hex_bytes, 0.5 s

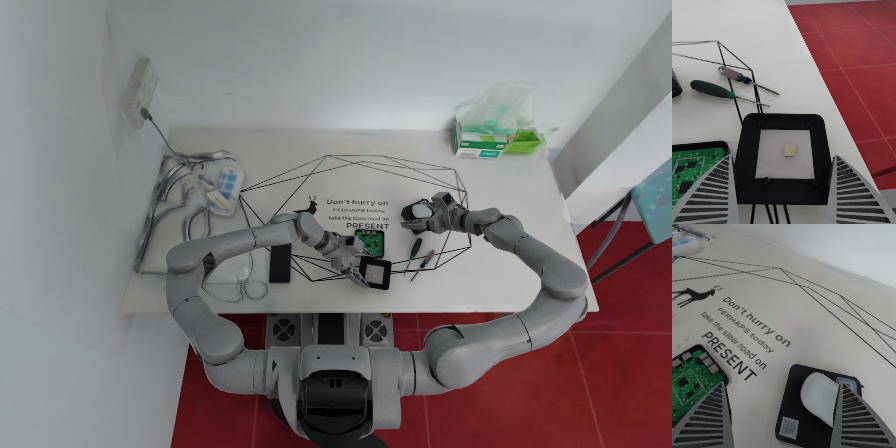R 318 1250 748, -45 73 52, 75 0 66, 118. L 144 1296 549, 66 74 -11, -16 0 -99, 104. Camera 1355, 2 87 49, 100 -3 0

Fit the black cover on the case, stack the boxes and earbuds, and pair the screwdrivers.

7A61F47A2C6878333700075254063D8E77F371B3A0
